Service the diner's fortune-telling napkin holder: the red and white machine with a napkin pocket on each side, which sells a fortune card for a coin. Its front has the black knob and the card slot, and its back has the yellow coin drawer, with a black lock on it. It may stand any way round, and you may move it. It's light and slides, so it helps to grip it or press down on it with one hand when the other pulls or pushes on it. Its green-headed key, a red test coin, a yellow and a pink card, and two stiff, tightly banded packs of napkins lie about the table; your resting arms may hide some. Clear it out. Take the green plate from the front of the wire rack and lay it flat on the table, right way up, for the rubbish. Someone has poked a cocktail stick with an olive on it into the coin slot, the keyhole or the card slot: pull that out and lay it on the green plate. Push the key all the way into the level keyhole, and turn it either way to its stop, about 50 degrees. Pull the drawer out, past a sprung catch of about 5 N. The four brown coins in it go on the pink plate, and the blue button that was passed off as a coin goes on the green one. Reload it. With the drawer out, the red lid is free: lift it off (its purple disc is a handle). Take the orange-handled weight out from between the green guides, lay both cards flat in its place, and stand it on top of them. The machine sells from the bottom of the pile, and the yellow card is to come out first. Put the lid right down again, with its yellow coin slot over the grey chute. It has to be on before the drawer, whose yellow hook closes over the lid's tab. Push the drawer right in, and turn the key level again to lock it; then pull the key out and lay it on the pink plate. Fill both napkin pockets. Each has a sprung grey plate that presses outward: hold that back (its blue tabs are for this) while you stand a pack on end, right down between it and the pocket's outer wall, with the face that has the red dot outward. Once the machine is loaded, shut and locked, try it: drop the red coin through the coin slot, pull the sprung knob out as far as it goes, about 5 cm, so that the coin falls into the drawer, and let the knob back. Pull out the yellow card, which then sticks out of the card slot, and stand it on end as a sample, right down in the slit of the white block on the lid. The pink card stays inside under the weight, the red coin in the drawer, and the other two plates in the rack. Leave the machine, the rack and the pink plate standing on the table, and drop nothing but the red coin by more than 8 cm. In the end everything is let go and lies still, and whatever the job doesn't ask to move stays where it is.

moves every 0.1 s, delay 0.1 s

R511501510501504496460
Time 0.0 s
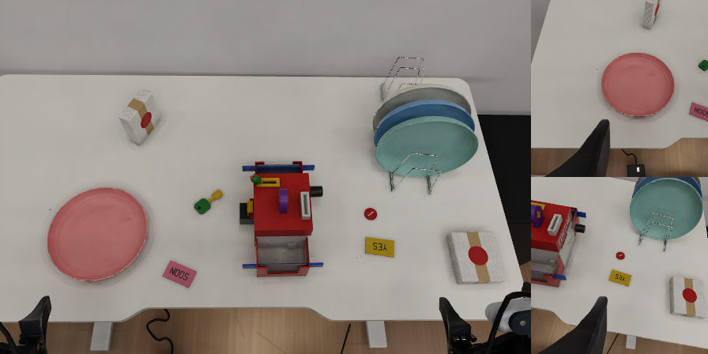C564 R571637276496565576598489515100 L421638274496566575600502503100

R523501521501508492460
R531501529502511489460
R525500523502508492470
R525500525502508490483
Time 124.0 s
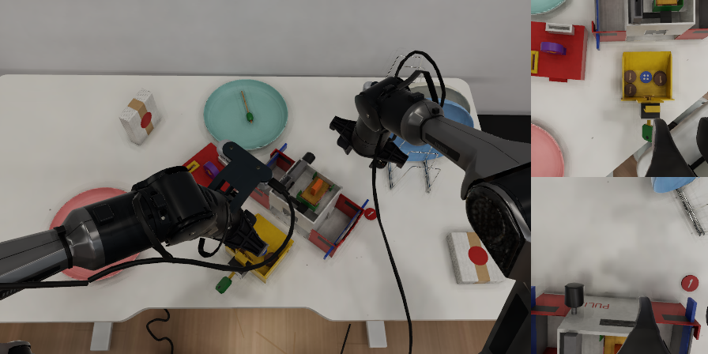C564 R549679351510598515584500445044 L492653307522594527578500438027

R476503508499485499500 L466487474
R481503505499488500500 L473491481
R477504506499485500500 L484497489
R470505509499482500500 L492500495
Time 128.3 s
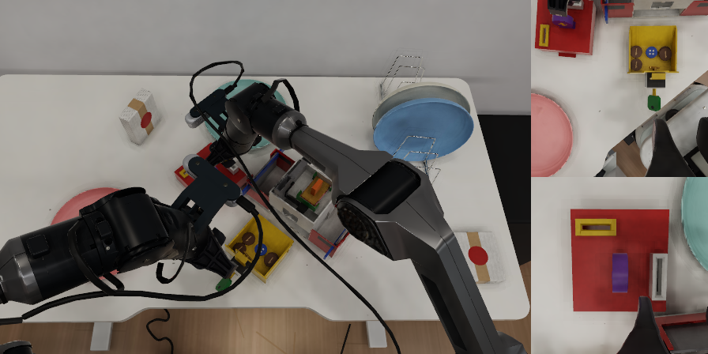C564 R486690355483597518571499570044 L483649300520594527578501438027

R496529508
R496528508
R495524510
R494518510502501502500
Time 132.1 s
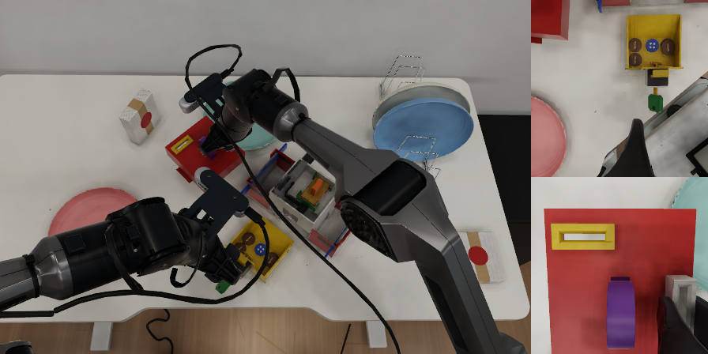C564 R484677358478594525572499570015 L485662299517596523578501437056

R511473498504499503490 L510538504498499501500
R518478496503499502490 L511540504497499501500
R519483496 L510537504
R528490495501499501490 L509537504497499501500
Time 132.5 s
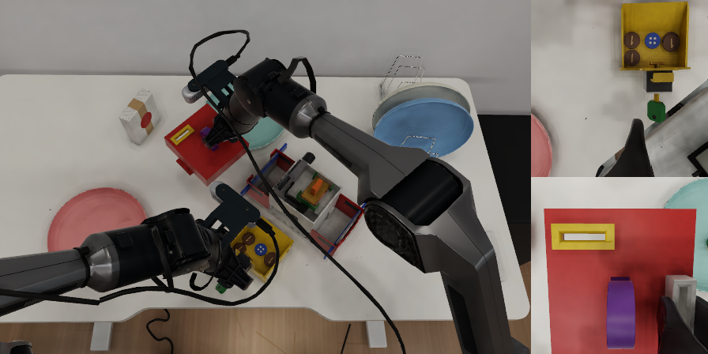C564 R487667356476593528570497571015 L488674299515597519577501436056

R536495493499498500490 L509539504497499501500
R535499492 L508537504
R537501492498498499490 L505523503
R538503490498498499490 L503511503
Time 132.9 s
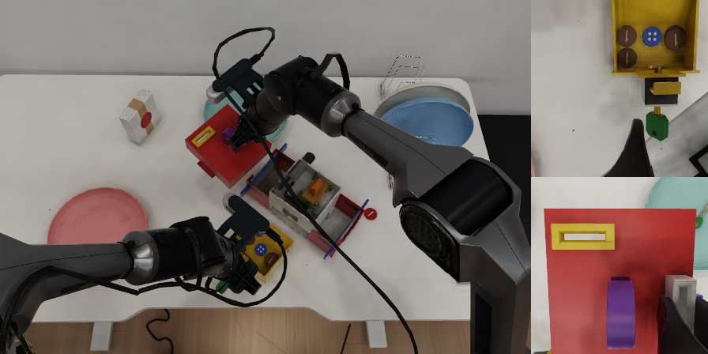C564 R497665353476593526569497572015 L490684299513598517577501436056

R540504489497497498490 L501504503
R541504489497497498490 L500503503
R541504489497498498490 L500503503
R541505488497498498490 L500503503
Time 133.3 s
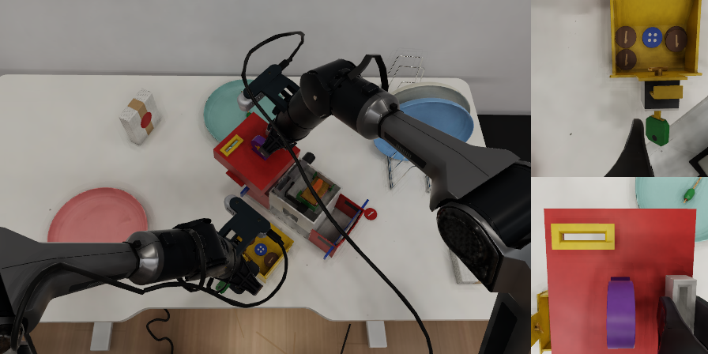C564 R510664349478595523566498575015 L491686300513598517577500436056

R542505487496498498490 L500503502
R541505487496498498490 L500501501
R538505488496498498490
R528506489496498499490
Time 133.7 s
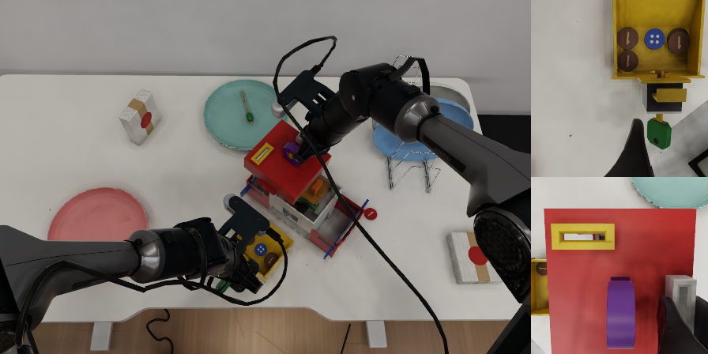C564 R525664345480596520564498577015 L490686300513598517578500437056

R521512491496499499490
R516517492496499499490
R513519493496499499490
R511517495497500499490
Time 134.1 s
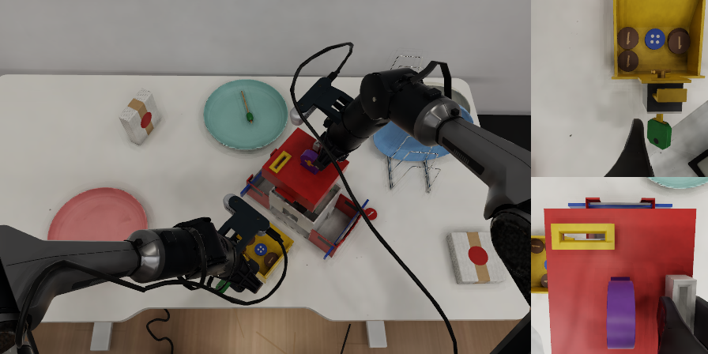C564 R531666343482597516562499578015 L490686300513598517578500437056

R507516498
R504516499
R503517500
R503518499
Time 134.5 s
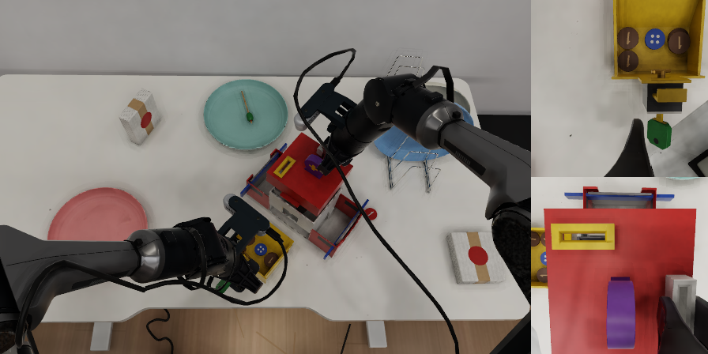C564 R532668343482597516562498578015 L490686300513598517578500437056

R503520499
R503519498
R503516498
R503513498
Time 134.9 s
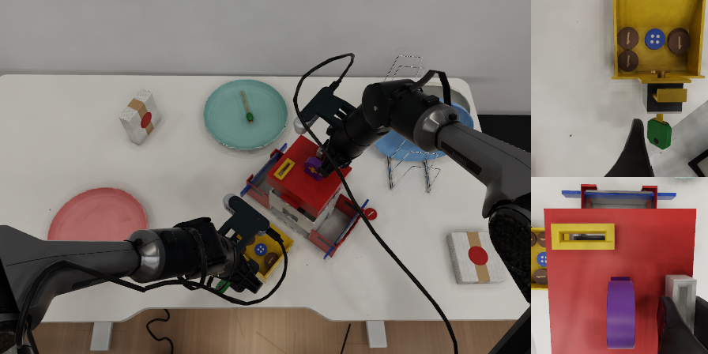C564 R532671343482597516562498579015 L490686300513598517578500437056

R503511498
R503511498
R502509499
R501506499
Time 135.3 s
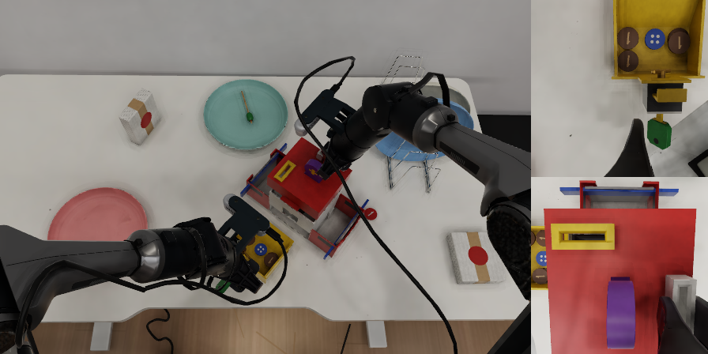C564 R533673342482597515563500578015 L490686300513598517578500437056

R500502500
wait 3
R499500499
R499500498501500500490
R499503499
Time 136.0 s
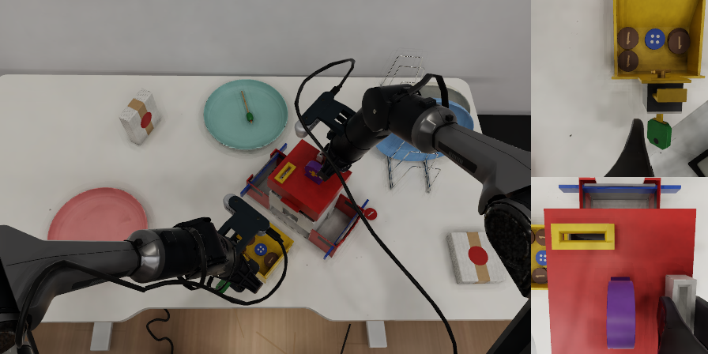C564 R533674342482597515563500578015 L490686300513598517578500437056

R498506499
R498505500
R498507500
R498508499
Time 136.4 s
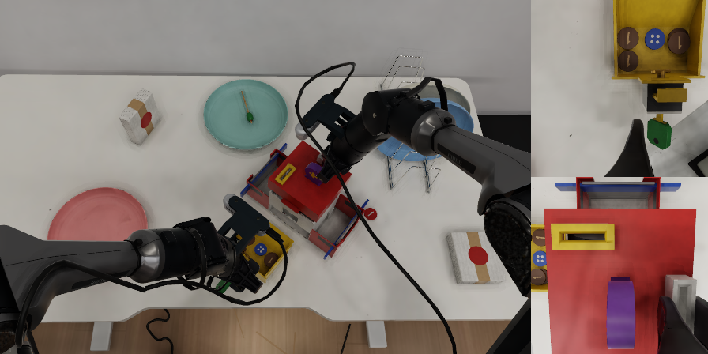C564 R533675342482597516563499577015 L490686300513598517578500437056

R498508499
R498508499
R498508499
R498507499
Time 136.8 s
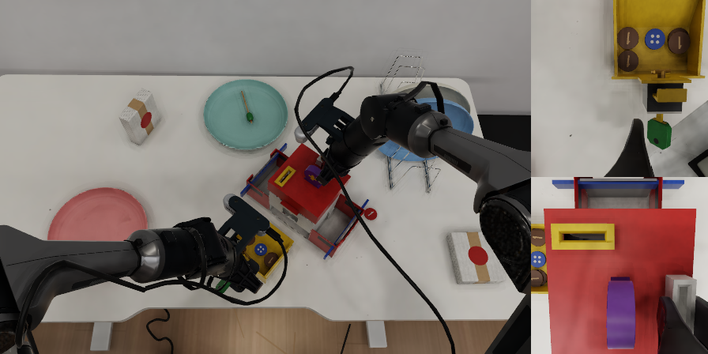C564 R533678342482597515563499578015 L490686300513598517578500437056

R498508499
R498508499
R498508499
R498508499
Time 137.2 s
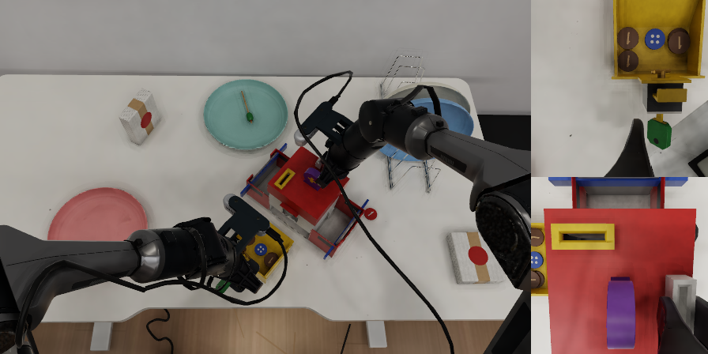C564 R533680342482597515563499577015 L490686300513598517578500437056

R498508499
R498507499
R498505499
R498502499
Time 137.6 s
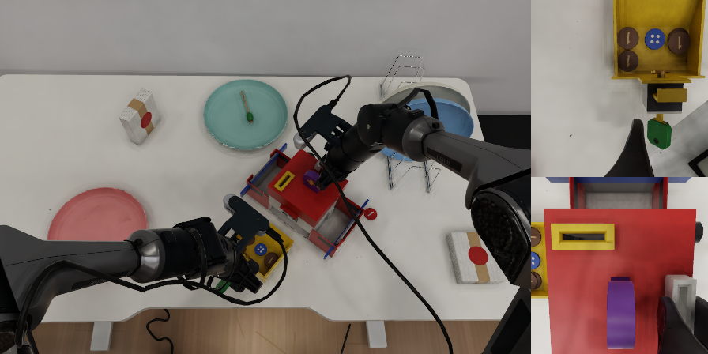C564 R533682342482597515563499577015 L490686300513598517578500437056

R498501499
R498501499
R498501499
R499501499
hold
L502515503
L504530505501501500500
L504530505
L504528506
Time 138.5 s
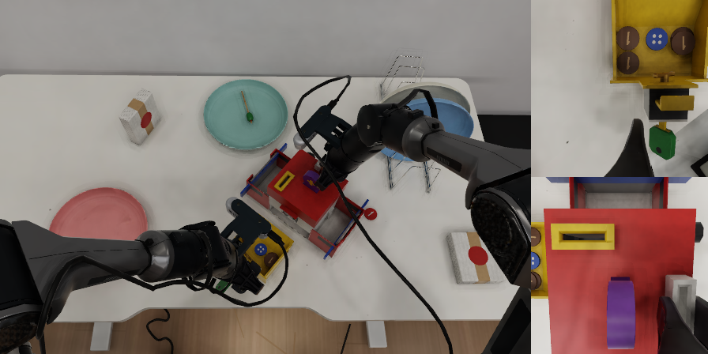C564 R533682342482597515563499578015 L491692301513598517577501437056

L505527507
L504524506
L504519505
L504510504
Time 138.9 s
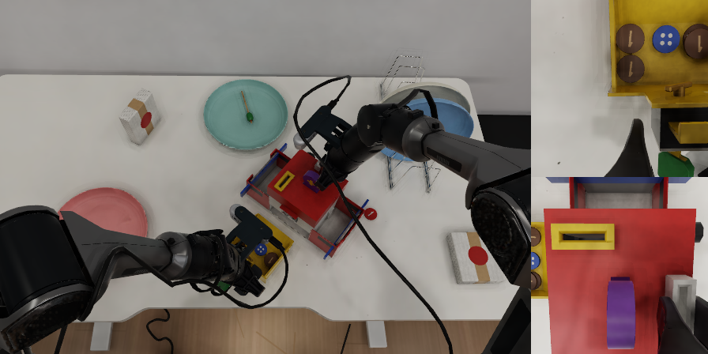C564 R533682342482597516563499578015 L492701302512598517577501436056

L503504503
L503500503
L503500503
L503500503500500499460
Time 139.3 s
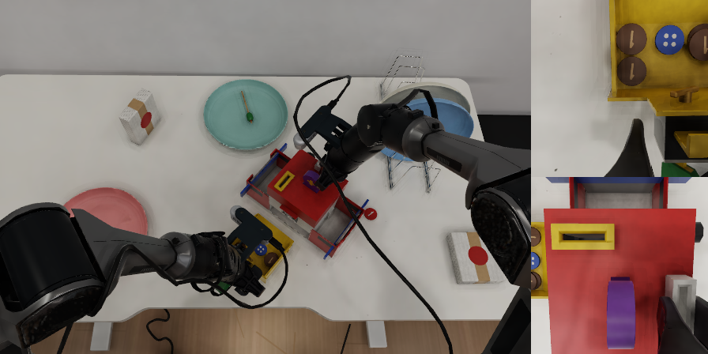C564 R533682342482597516563499578015 L492702302513598517577501436056

L503500503500500499460
L503499503501501499466
L503499502501500499474
L503499502500500499474
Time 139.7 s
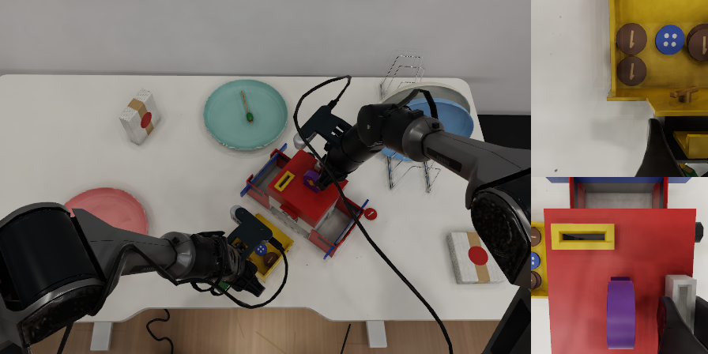C564 R533682342482597516563499578015 L492702302513598517577501436034

L502499502500500499474
L501494499
L499489495
L496480492
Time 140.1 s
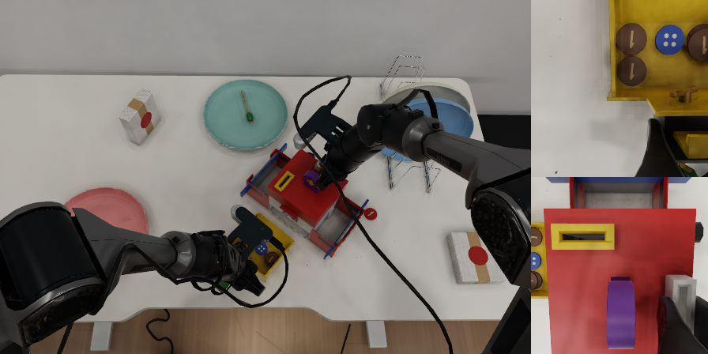C564 R533682342482597516563499578015 L492702302513598517577501436034

L492473489
L488469485
L487468483
L490478486
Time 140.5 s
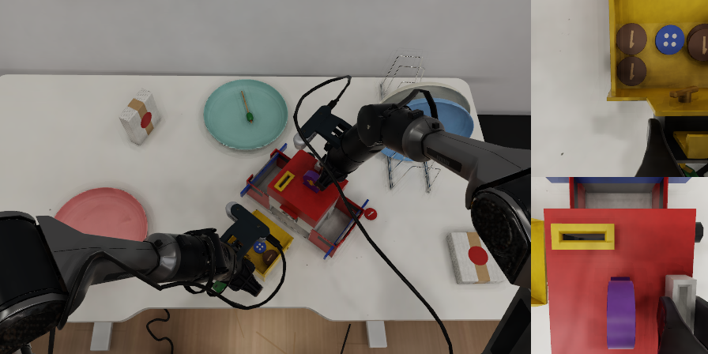C564 R533682342482597516563499578015 L491694301514597518578500437034

L493488490
L495495493
L496497495
L497497495
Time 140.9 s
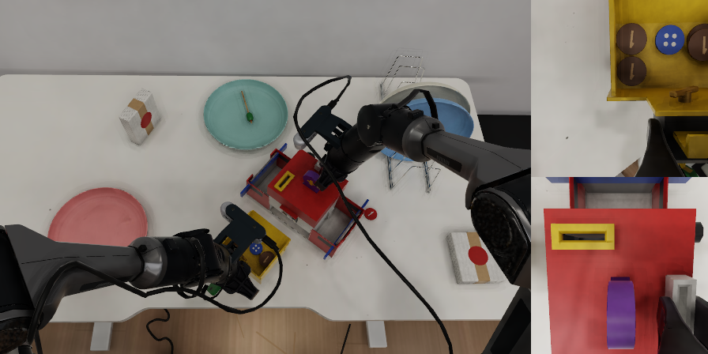C564 R533682342482597516563499578015 L489691299514597518578500437034

L498497495
L498497496
L499498498
hold
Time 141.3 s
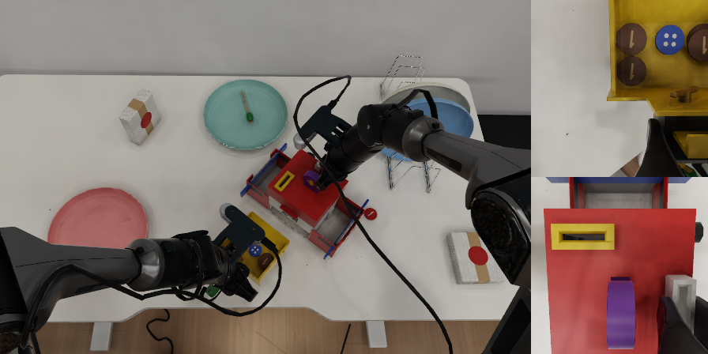C564 R533682342482597516563499578015 L489690298514597518577501437034

hold
hold
L486499505500506503490
L472498511500512506490
L469498513499513506490
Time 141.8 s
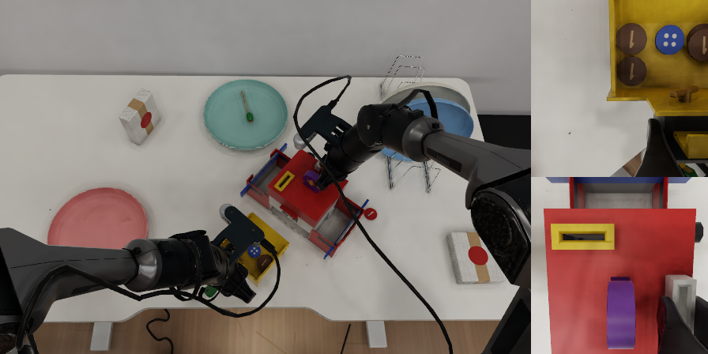C564 R533682342482597516563499578015 L486689299513598517573502431034

L465497515499514508490
L463497516499516508490
L468497514499514507490
L465497513499514507490
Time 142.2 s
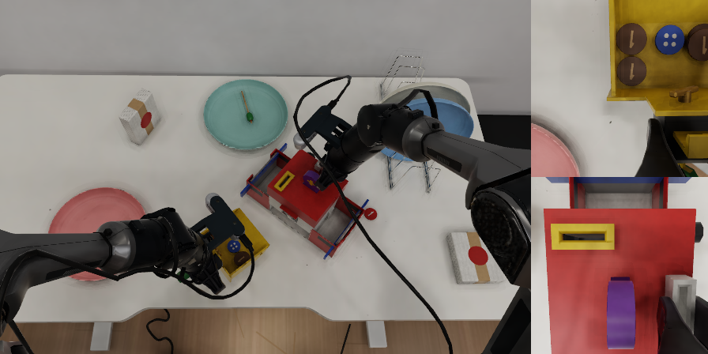C564 R533682342482597516563499578015 L476688303508599514561506421034

L463497514499515508490
L467497512499514507490
L465497513499514508490
L462497514499516508490
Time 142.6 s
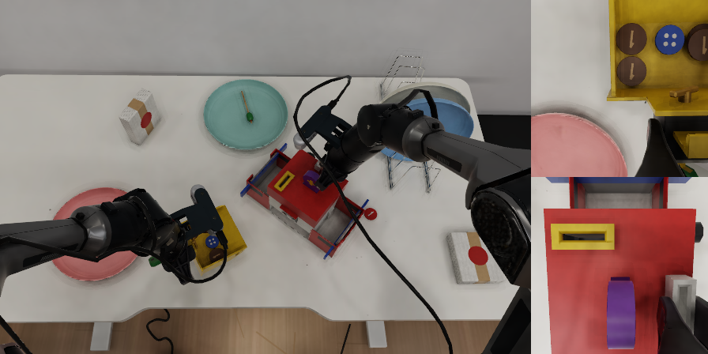C564 R533682342482597516563499578015 L464687307502599512545510411034

L467497513499514508490
L464497513499515508490
L462496515499516509490
L466496515499514508490
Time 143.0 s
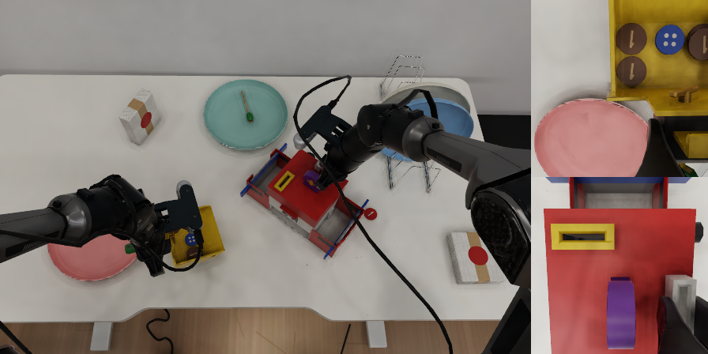C564 R533682342482597516563499578015 L455686310497599510531511406034

L465496516499515508490
L462494518499516509490
L467494517500515508490
L465493518500515508490
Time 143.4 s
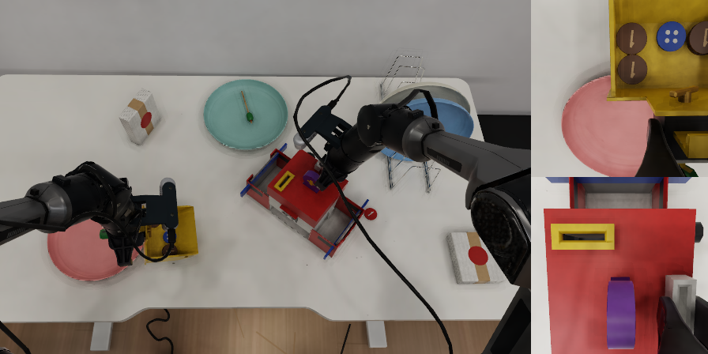C564 R533682342482597516563499578015 L442685315490599510511511401034

L462493519500516509490
L466494517500514508490
L464494518500515508490
L461493518499517509490
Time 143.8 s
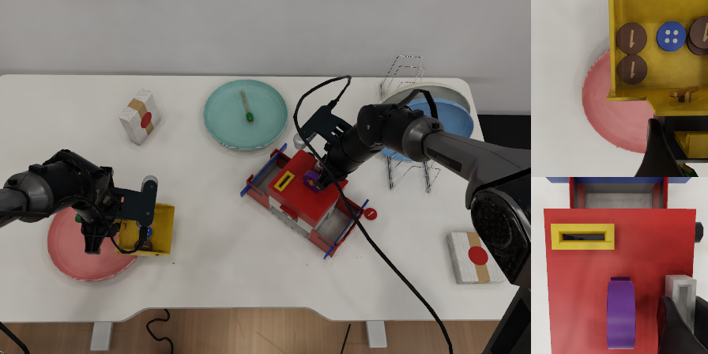C564 R533682342482597516563499578015 L432683319484598512494511401034

L465494516499515508490
L463494516499515509490
L460495517499516510490
L465496516499514508490
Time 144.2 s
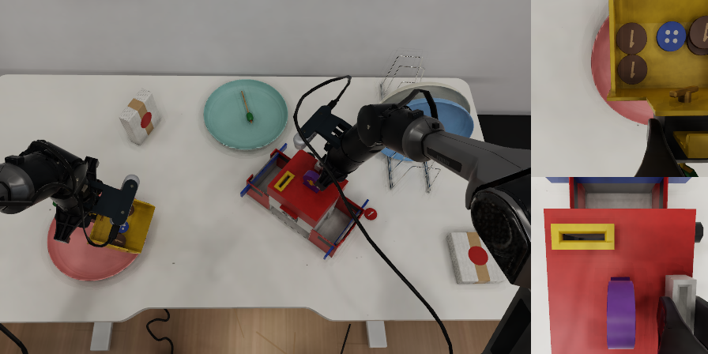C564 R533682342482597516563499578015 L423682323480597514478509403034

L463496517499515509490
L461496518499516509490
L466496517499515508490
L475500513501513511490
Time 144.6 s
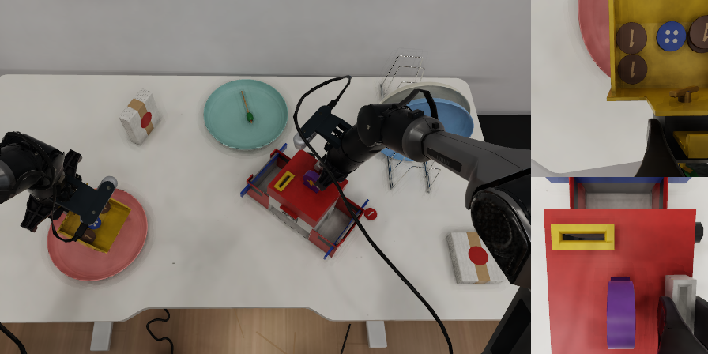C564 R533682342482597516563499578015 L411680326474595516462505408034

L484503510504512514490
L499509502508507518490
L511513494509503518490
L512512493508500514490
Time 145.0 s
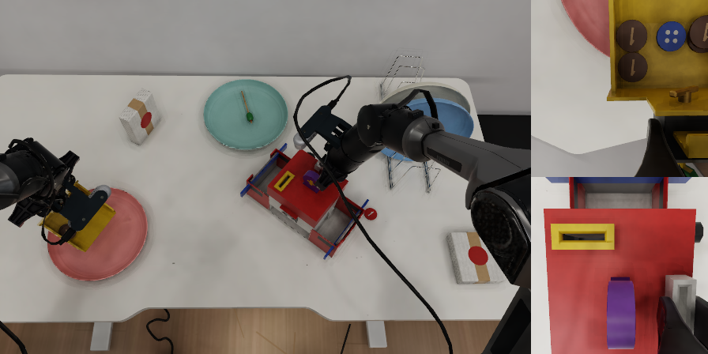C564 R533682342482597516563499578015 L407681328461589524450501413034

L509507496509500515490
L506504495510499518490
L496500498511498521490
L487495502511498520490
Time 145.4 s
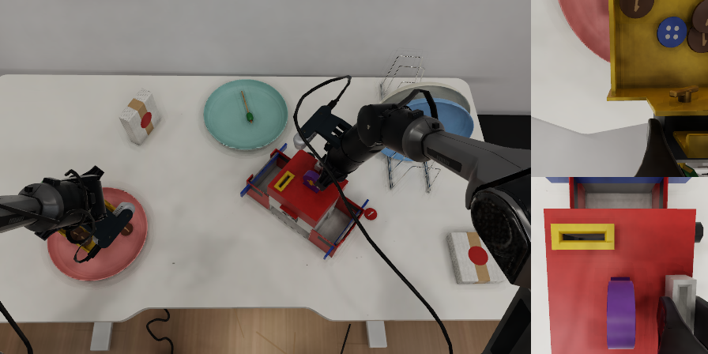C564 R533682342482597516563499578015 L413684326447577535448503415034

L483493505510498518490
L484492505508498516490
L485493505507499514490
L485494504506499514490
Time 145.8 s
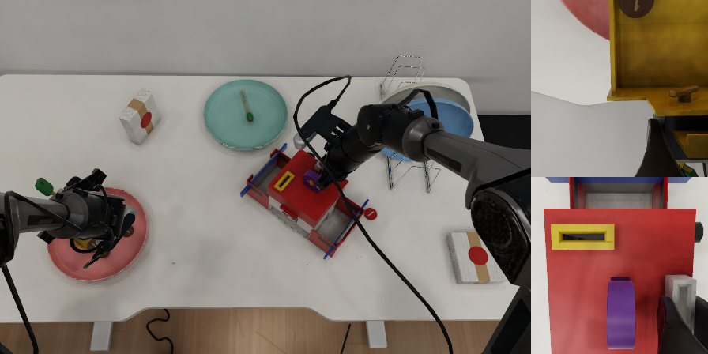C564 R533682342482597516563499578015 L410683328437566540449503414034

L485494504506499514490
L487494503505499512490
L490495502503499509490
L493497500502500507490
